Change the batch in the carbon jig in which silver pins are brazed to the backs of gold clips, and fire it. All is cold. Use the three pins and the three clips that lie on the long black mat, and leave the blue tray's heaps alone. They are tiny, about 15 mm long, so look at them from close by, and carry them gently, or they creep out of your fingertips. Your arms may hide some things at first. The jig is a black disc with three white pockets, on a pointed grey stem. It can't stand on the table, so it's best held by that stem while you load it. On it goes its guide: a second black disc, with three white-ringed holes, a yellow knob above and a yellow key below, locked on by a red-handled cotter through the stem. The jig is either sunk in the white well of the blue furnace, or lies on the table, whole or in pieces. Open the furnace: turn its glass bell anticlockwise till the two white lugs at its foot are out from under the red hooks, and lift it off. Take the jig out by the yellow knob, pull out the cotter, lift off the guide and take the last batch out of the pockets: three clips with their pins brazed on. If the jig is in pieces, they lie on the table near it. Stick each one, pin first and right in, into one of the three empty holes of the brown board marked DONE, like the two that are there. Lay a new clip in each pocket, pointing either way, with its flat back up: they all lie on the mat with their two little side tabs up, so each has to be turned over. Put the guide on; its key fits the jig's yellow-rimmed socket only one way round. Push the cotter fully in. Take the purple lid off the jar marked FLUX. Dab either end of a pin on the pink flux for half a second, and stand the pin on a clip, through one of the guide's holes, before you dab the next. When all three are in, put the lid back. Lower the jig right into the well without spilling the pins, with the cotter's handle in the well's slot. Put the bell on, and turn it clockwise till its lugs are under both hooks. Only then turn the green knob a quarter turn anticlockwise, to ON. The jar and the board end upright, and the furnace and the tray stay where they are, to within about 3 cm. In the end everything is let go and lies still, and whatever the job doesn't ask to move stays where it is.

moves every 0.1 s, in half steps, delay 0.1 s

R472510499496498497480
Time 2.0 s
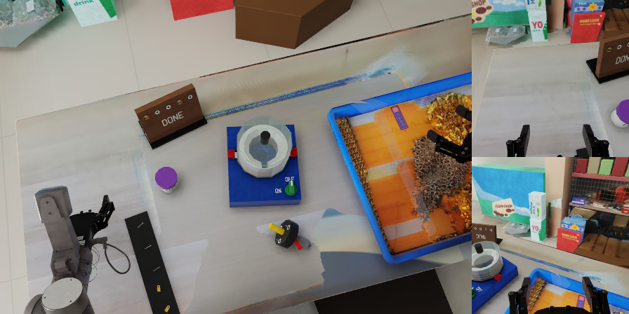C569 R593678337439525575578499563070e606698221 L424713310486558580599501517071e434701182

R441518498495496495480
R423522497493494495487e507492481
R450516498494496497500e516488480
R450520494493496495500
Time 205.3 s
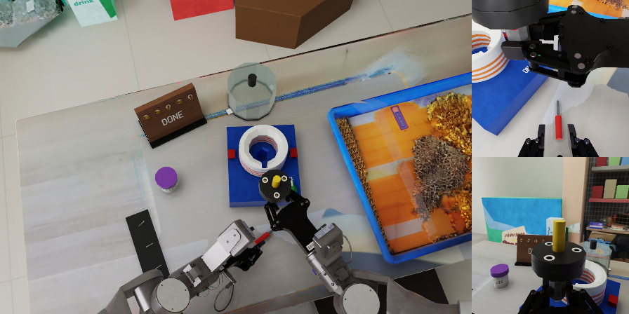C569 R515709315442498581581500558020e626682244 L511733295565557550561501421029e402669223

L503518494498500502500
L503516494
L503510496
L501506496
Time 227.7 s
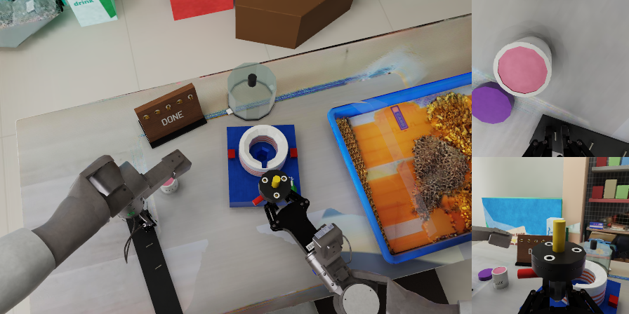C569 R515709315442498581581501558020e626683244 L448745306500600500569500428012e412635249

L500504500500498500495
L500504500500500500495e509484508
Le509484508
L496500501
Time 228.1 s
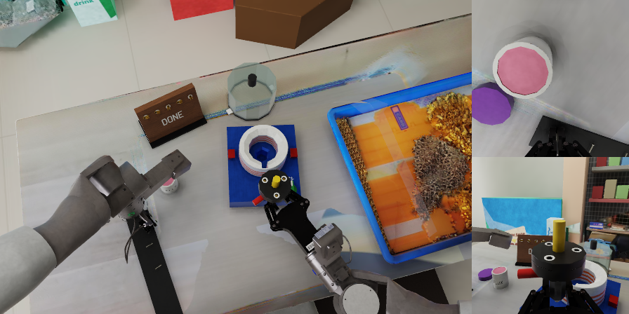C569 R515709315442498581581501558020e626683244 L448746307500600500570500428002e413634250

hold
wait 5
L500492500
L500484500
L500470498
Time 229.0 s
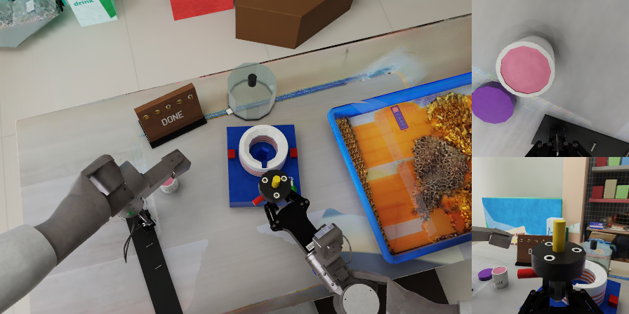C569 R515709315442498581581501558020e626683244 L447745307499600500569501428002e413632251

L500460498e501460496
L507454507508500491500e489458482
L508454515517502485500
L509466516520502477500
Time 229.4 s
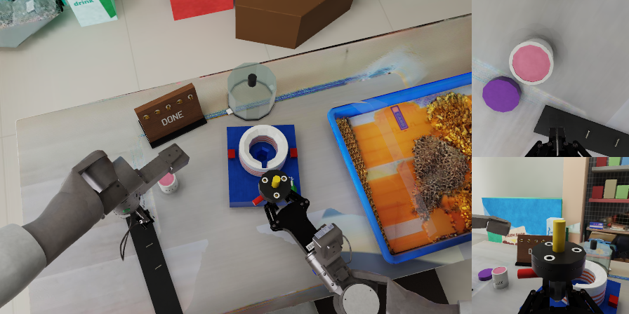C569 R515709315442498581581501558020e626683244 L448737308503600503569500428002e411627248

L511474518525502474500
L513482518525502472500
L513486516525502472500
L515488517523502471500
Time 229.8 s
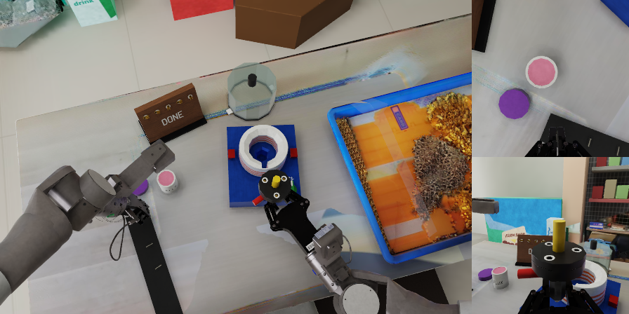C569 R515709315442498581581501558020e626683244 L450732313522595521568501427002e403626238

L516490515523504471500
L513488516523504471500
L512490514523502471500
L511490516523500473500e480540462
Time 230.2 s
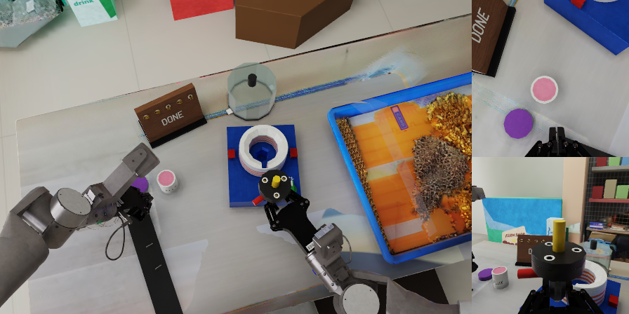C569 R515709315442498581581501558020e626683244 L454729317541584536566500425002e397631230

L511492516523502473500e485542467
L513490518523502471500
L511492520521500471500
L511492520521502471500
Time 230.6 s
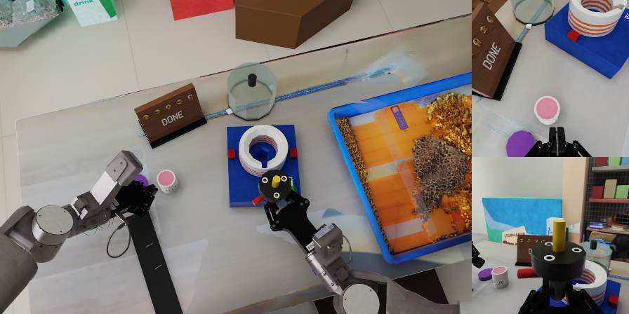C569 R515709315442498581581501558020e626683244 L457726321557566548564501423002e395638224

L509492520521502471500
L509494520521500471500
L511494520523500471500
L513498518523502471500
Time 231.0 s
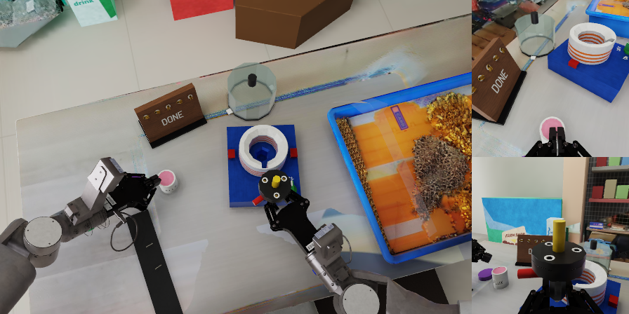C569 R515709315442498581581501558020e626683244 L459723326569544557563500423002e395646224

L511500518521502473500
L508516513516502476500
L505526507513502482500e526564513
L503530505511502486500e525558508
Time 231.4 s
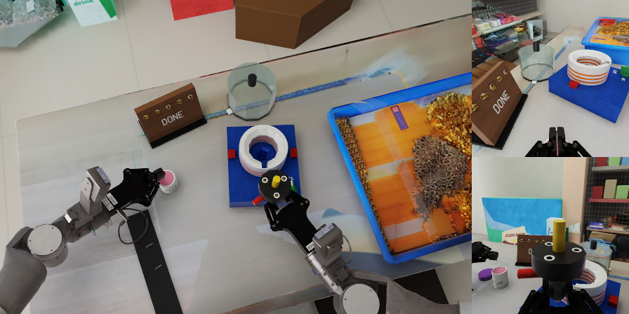C569 R515709315442498581581501558020e626683244 L462723329577522560562501421002e399656228

L501522504508500487500
L499516504505500493500
L500514500
L500514502
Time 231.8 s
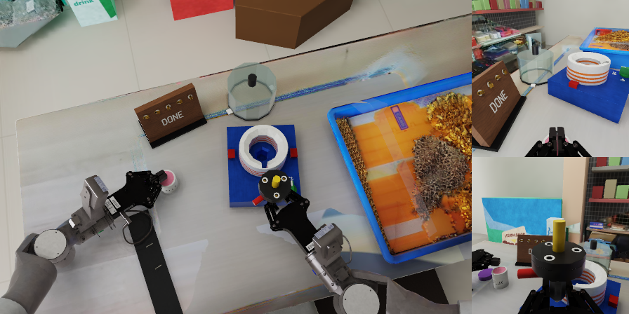C569 R515709315442498581581501558020e626683244 L462727330579513560561501421002e403664229

L500512500
L500510500
L500508500
L502506500
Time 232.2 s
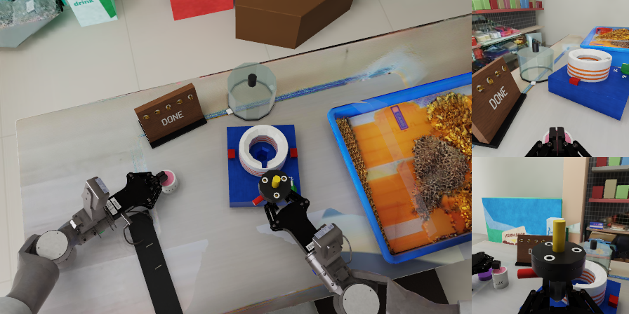C569 R515709315442498581581501558020e626683244 L462729330579513560561501421002e404665230

hold
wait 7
L500504498
L500504498
hold
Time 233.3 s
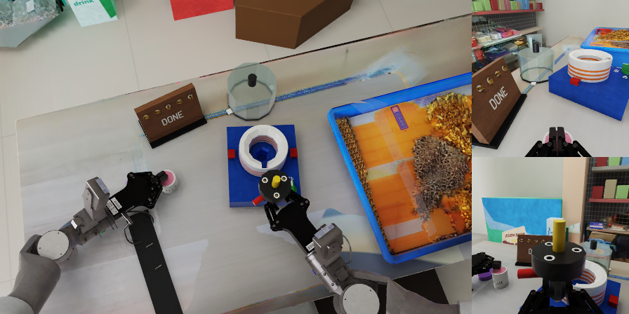C569 R515709315442498581581501558020e626683244 L462729330579512561561501421002e405666230

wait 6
L500494498
L498486500
L500472498
L500456502
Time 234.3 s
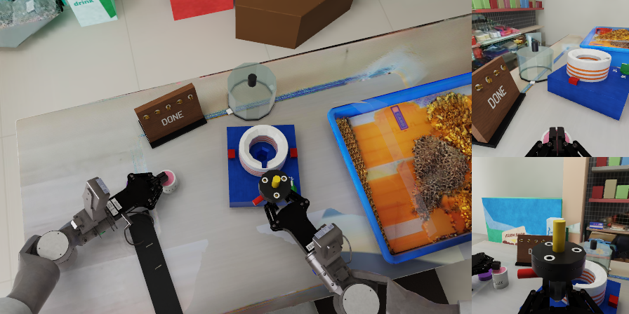C569 R515709315442498581581501558020e626683244 L462729329579513560561500421002e404665230

L517444497
L532442489
L555440477
L562438472503502496500
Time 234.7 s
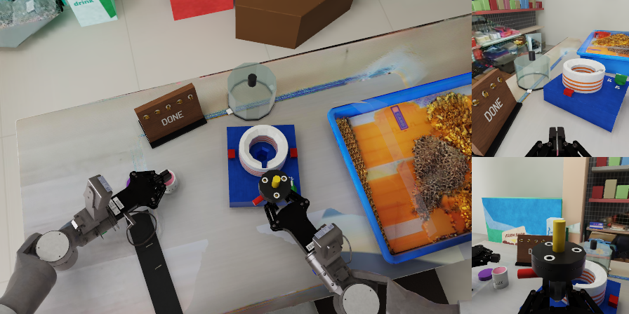C569 R515709315442498581581501558020e626683244 L467720328578514561561500421002e400659227

L572436468503504494500
L574436468505504497500e486488475
L577436466505504497500e488492476
L574432468505502495500
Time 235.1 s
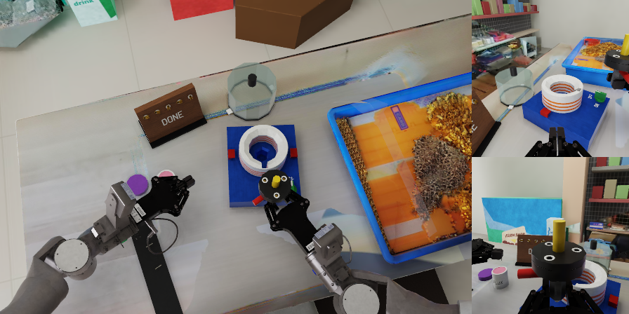C569 R515709315442498581581501558020e626683244 L480711321580513559560500420002e397655223

L577434464
L577432464
L577432464
L577434464503504496500
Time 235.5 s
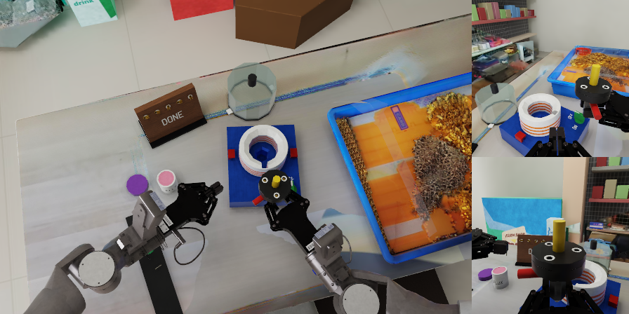C569 R515709315442498581581501558020e626683244 L495700314580512559560500420002e396654221

L572440470505504497500
L561448476505504497500e505510507
L550456480e505512505
L530468489
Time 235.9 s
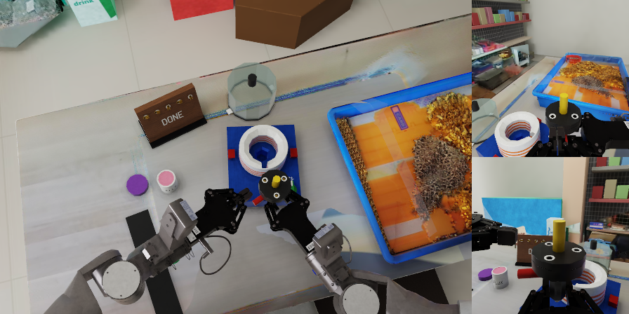C569 R515709315442498581581501558020e626683244 L508691308581510558558500419002e396654222

L529480497
L530488505
L532490503
L524490504
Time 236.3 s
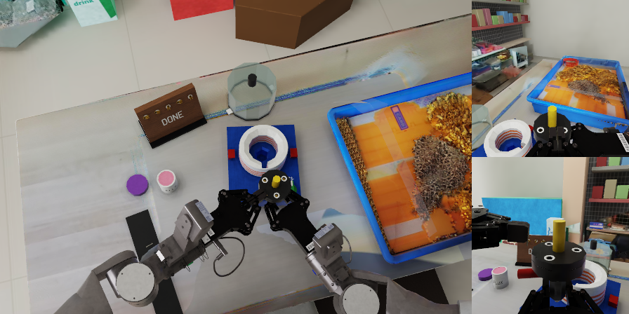C569 R515709315442498581581501558020e626683244 L514689307581510557558500418002e398655225

L517492505
L515492507502500498500
L515492505
L513490504
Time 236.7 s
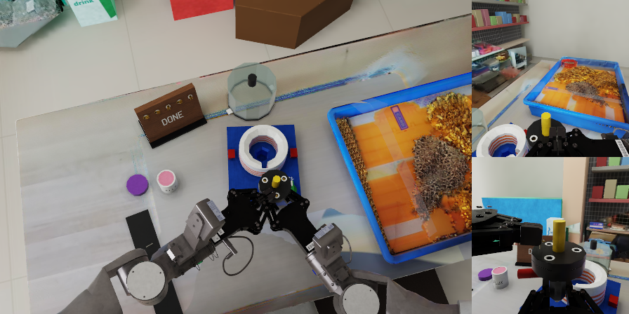C569 R515709315442498581581501558020e626683244 L518689308582509557557500418002e399657228

L513490504502502498500
L507490505
L503492505
L499492504
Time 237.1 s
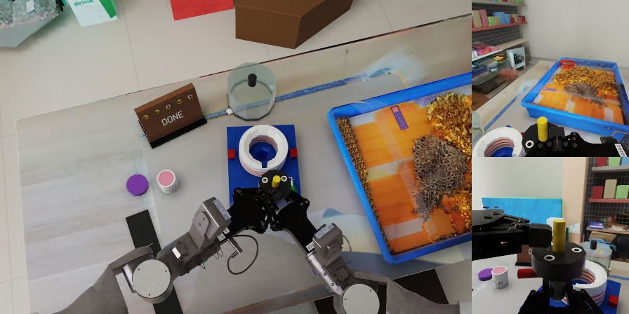C569 R515709315442498581581501558020e626683244 L520689308582509556557500418002e401657230

L500490502
L499490504
L499492504
L499492504
L500490502
L500490502
L500490502
L500490502
L500490502
L500490502
L500496502
L500504502
L500508502
L500510500
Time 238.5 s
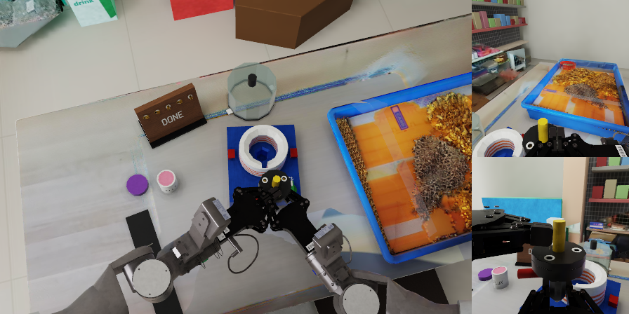C569 R515709315442498581581501558020e626683244 L520689308582508556557500418002e401658230

L500506500
hold
hold
hold
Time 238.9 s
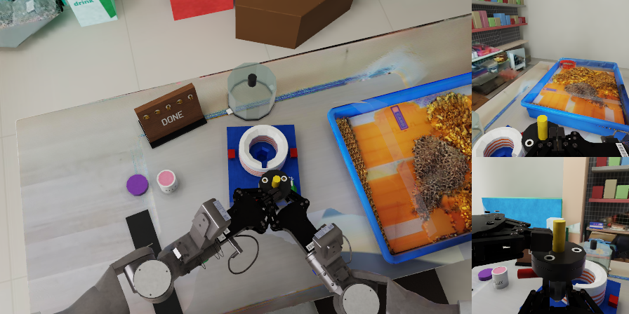C569 R515709315442498581581501558020e626683244 L520690308582508556557500418002e401658230

L500504502
L500506502
L498510500
L500512500
L500510500
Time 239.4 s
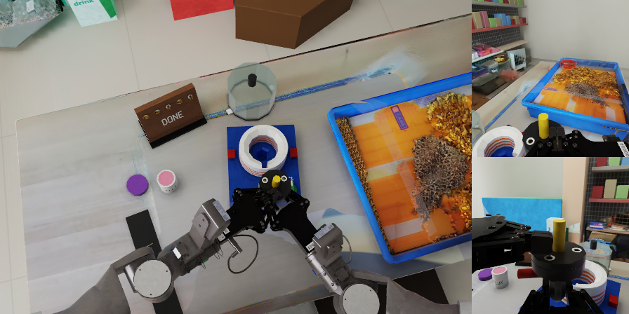C569 R515709315442498581581501558020e626683244 L520691308582508557557501418002e401659230

L500506500
hold
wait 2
L500500500500498500508
L500500500500498500508
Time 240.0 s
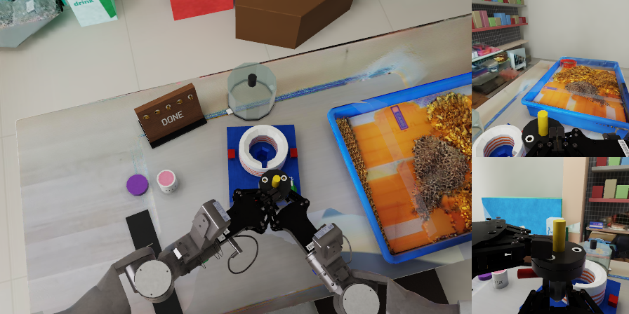C569 R515709315442498581581501558020e626683244 L520692308582508557557500418002e401659230

L500500498500500500506
hold
hold
hold
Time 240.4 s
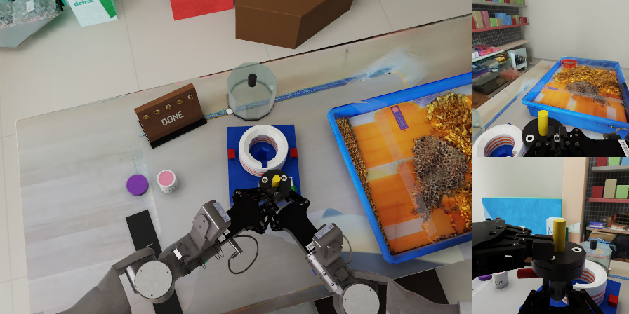C569 R515709315442498581581501558020e626683244 L520692308582508557557501418007e401659230

L495492495
L488486490
L468488482500500502500
L453494476497500506500
R501498494500490500490 L443512478489500518500
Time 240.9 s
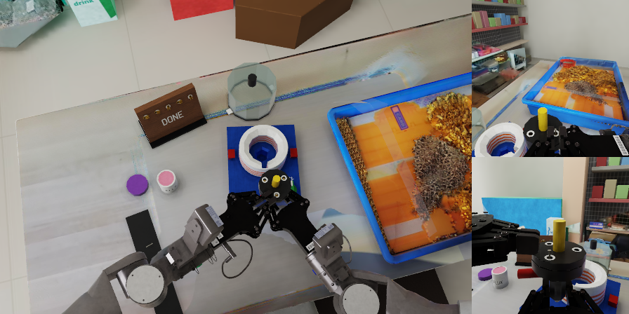C569 R515709315442498581581501558020e626682244 L516691306582509557557501418007e399656226

R500496488500482500490 L440524484481500527500
R504498487500480498490 L441526490481502529500
R504496487500480498490 L442528492483502530500
R504494489500480498490 L444530495482502532500
